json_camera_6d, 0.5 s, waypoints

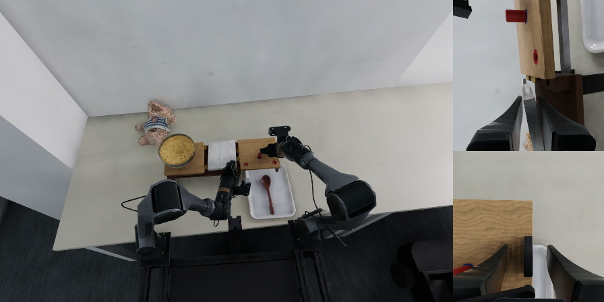R 215 -5 986, 0 2 100, 100 -6 0, 46. L 26 59 960, 22 -70 68, -1 70 72, 18. Camera 1000, -3 -52 -86
{"right": {"position": [0.215, -0.005, 0.986], "rotation": [-0.059, -0.998, 0.016, 0.998, -0.059, -0.002], "gripper": 0.046}, "left": {"position": [0.026, 0.059, 0.960], "rotation": [0.976, 0.164, -0.146, -0.011, 0.699, 0.715], "gripper": 0.018}}

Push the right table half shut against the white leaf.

{"right": {"position": [0.215, -0.005, 0.986], "rotation": [-0.057, -0.998, 0.015, 0.998, -0.058, -0.002], "gripper": 0.045}, "left": {"position": [0.027, 0.069, 0.972], "rotation": [0.976, 0.166, -0.140, -0.018, 0.702, 0.712], "gripper": 0.014}}
